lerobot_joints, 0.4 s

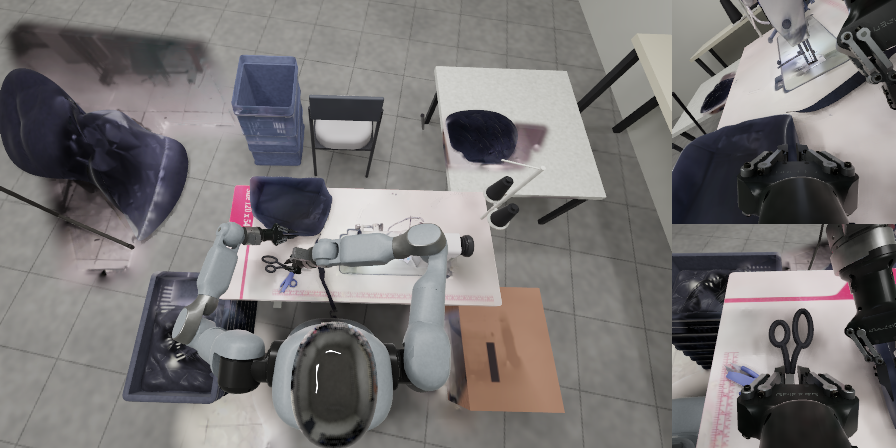R joints 11 80 -86 94 74 -28 1, 346 207 44, 3 59 -80, 100 -4 0, 19. L joints 56 -48 -12 -77 3 -27 62, 493 166 35, 24 -80 -54, -87 7 -49, 13. Camera 51 9 1337, 35 -1 -94, 3 -100 2
{"right_j1.pos": 10.7, "right_j2.pos": 79.6, "right_j3.pos": -85.8, "right_j4.pos": 93.7, "right_j5.pos": 74.3, "right_j6.pos": -28.0, "right_j7.pos": 0.9, "right_grip.pos": 18, "left_j1.pos": 55.5, "left_j2.pos": -47.9, "left_j3.pos": -11.8, "left_j4.pos": -77.1, "left_j5.pos": 3.2, "left_j6.pos": -27.1, "left_j7.pos": 61.7, "left_grip.pos": 13}

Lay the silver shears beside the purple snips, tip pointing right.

{"right_j1.pos": 8.2, "right_j2.pos": 81.9, "right_j3.pos": -87.4, "right_j4.pos": 89.4, "right_j5.pos": 72.7, "right_j6.pos": -26.1, "right_j7.pos": 0.0, "right_grip.pos": 0, "left_j1.pos": 55.5, "left_j2.pos": -47.9, "left_j3.pos": -11.8, "left_j4.pos": -77.1, "left_j5.pos": 3.2, "left_j6.pos": -27.1, "left_j7.pos": 61.7, "left_grip.pos": 0}
